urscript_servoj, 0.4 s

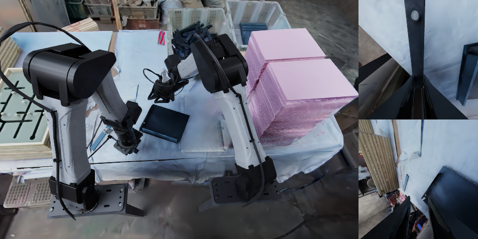R joints 22 146 91 -13 -41 30, 424 58 115, 1 71 -70, 0 -70 -71, 36. L joints -20 125 35 -1 0 -75, 213 150 53, -1 0 -100, 82 -58 -1, 18. Camera -72 -4 768, 50 -7 -86, -7 -100 4
servoj([0.3846, 2.5484, 1.5827, -0.2298, -0.7149, 0.5250]) # right
rq_move(162) # right
servoj([-0.3536, 2.1792, 0.6070, -0.0135, -0.0019, -1.3090]) # left
rq_move(209) # left

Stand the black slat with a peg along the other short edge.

servoj([-0.2708, 2.0935, 0.6075, 0.0658, 0.1143, -1.0025]) # left
rq_move(255) # left
